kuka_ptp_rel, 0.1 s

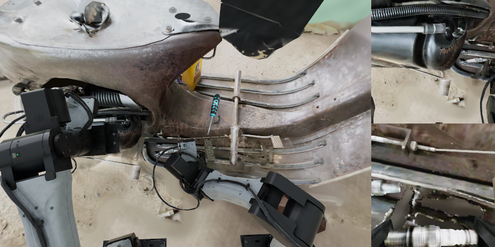R joints 53 106 52 -3 31 35, 312 41 283, 69 6 -72, 13 -99 4, 72. L joints 14 76 99 -83 6 10, 275 278 571, 50 2 -86, 3 -100 0, 98. Camera 37 52 1068, 48 -1 -88, -4 -100 -1

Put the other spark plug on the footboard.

R: PTP_REL {A1 -0.01, A2 0.54, A3 -0.24, A4 0.65, A5 -0.09, A6 0.10}
R: GRIP(66.8)
